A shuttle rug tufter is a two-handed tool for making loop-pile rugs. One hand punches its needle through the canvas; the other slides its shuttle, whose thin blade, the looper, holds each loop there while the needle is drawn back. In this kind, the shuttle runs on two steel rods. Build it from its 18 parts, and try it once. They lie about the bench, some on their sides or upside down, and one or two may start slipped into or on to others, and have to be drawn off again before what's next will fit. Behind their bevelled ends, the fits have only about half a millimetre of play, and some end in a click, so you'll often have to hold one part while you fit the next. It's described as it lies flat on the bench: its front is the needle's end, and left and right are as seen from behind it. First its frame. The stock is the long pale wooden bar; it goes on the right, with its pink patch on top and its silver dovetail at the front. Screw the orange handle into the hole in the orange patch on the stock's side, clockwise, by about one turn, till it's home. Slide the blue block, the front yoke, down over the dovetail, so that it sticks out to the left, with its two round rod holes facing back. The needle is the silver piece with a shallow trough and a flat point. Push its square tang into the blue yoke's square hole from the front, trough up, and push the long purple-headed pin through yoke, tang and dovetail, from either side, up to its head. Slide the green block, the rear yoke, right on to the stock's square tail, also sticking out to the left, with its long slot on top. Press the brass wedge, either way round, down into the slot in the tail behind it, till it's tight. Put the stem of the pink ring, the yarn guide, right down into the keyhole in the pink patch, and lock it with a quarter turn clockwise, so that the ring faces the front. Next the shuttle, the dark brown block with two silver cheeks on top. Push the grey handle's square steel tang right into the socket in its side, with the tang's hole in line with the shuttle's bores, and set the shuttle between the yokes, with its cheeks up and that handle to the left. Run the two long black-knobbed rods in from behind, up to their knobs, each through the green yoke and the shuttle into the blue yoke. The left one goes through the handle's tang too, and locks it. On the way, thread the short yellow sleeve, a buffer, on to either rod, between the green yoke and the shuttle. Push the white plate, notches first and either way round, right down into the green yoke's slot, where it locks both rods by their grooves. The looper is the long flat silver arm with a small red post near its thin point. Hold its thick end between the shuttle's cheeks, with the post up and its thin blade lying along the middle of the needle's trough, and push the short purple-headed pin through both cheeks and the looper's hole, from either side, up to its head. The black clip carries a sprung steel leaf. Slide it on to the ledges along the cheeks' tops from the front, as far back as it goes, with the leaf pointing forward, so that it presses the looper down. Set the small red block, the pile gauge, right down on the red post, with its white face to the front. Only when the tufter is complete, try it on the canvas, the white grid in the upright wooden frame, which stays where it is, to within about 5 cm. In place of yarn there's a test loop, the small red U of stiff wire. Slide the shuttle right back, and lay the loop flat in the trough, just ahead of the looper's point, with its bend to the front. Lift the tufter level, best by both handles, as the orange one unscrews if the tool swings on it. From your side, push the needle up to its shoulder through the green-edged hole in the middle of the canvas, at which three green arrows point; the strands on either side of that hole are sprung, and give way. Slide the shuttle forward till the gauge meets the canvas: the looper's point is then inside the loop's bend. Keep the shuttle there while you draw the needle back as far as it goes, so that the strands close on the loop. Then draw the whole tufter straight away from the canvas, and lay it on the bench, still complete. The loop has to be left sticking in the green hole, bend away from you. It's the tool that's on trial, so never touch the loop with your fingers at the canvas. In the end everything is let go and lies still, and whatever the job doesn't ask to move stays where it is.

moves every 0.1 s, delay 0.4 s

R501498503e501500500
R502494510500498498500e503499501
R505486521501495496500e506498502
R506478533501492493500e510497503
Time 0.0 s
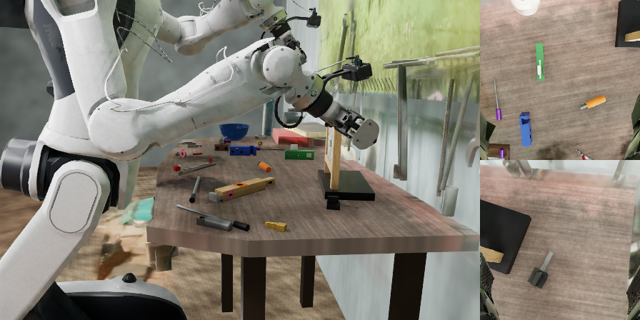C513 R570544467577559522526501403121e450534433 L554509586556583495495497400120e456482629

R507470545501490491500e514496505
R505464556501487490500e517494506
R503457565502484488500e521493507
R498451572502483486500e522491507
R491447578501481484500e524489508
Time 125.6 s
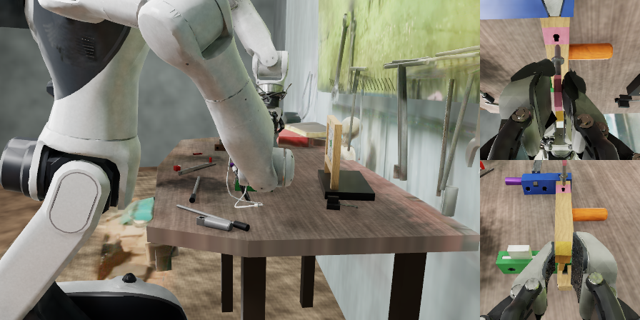C513 R520565505506520598600499494014e483488410 L523566543497595469600501493006e482442583

hold
hold
hold
R499501500500499500490
R499502500
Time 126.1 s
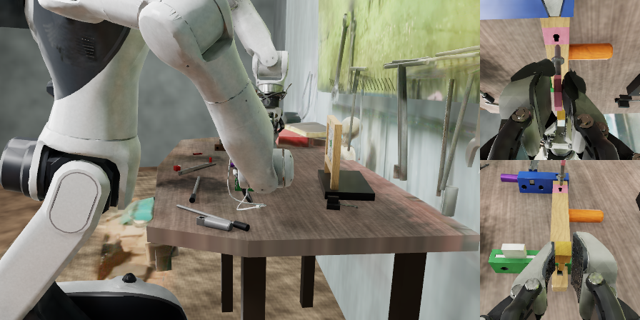C513 R521566505507519598600493494014e483488411 L523566543497595469600501493006e482442583

R499505500499499500490
R498506500
R499506500
R499507500
R499506500
R499505500
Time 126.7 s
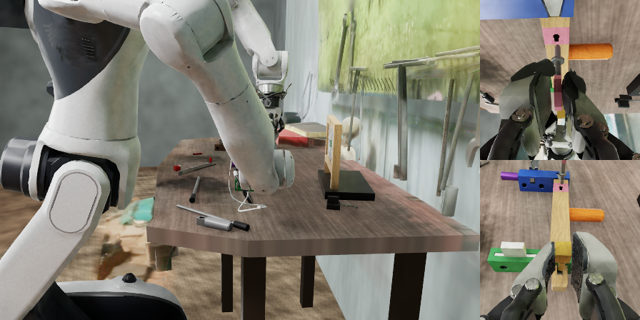C513 R521567505506520598600493495014e483489412 L523566543497595469600501493006e482442583

R500503500
hold
hold
hold
R500503500
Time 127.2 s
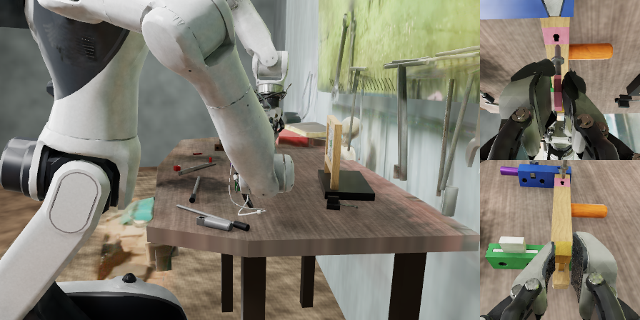C513 R520569505506520598600493496014e484490413 L523566543497595469600501493006e482442583

R500505500
R500507500
R500508500
R500508501
R500507501
R500506500
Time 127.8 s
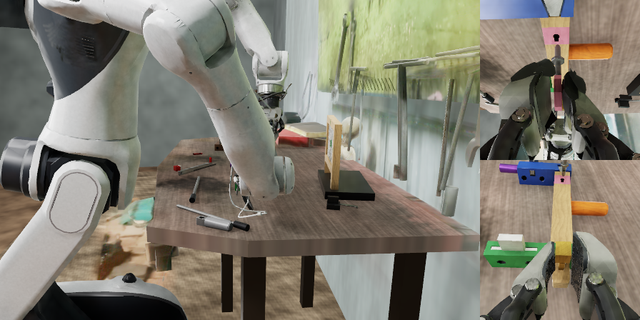C513 R520571505506520598600493496014e484491414 L523566543496595469600501493006e482442583

R500504500
R500503500
R499503499
R499503499
R499503499
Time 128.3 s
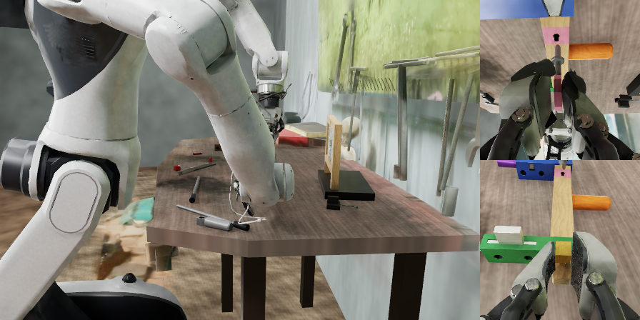C513 R521573506506519598600493496014e484494416 L523566543496595469600501493006e482442583

R499503499
R499503499
R499503499
R499503499
R499503499
R499503499
R499503499
R499503499
R499503499 L499501502
R499503499 L499502503500499500495
R499503499 L498503503e499506519
R499503499 L498503504500499500495e498509524
R499503499 L498501499
R499503499 L498501497
R499503499 L498501499
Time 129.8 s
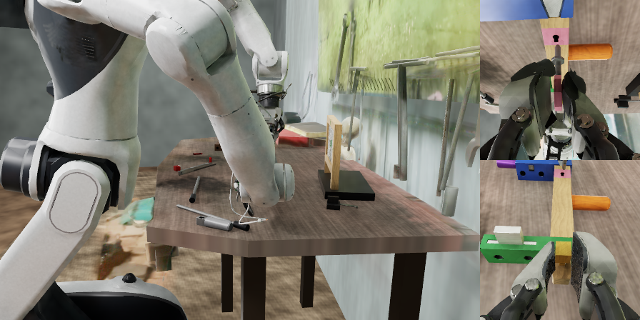C513 R521573506506519598600493496014e484494416 L523567544497595469600501493006e482443583

R499503499
R499503499
R499503499
R499503499
R499503499
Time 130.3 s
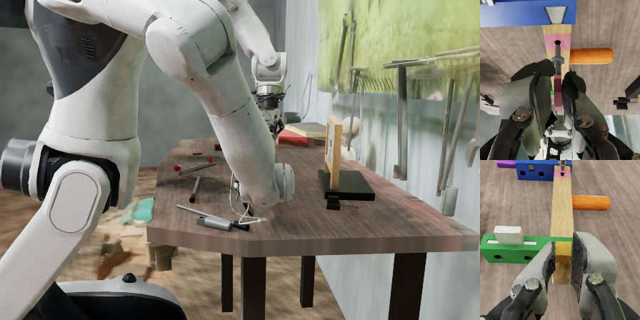C513 R521573506506519598600493496014e484494416 L523567544497595469600501494006e482445589

R499503499
R499503499
R499503499
R499503499
R499503499
R499503499 L501501500
R499503499 L501502500
R499503499 L501503500e499508513
R499503499 L500504500e498511516
R499503499 L500503497
R499503499 L500504497
R499503499 L499505498
R499503499 L500504499e498510512
R499503499 L500502500e498509512
R499503499
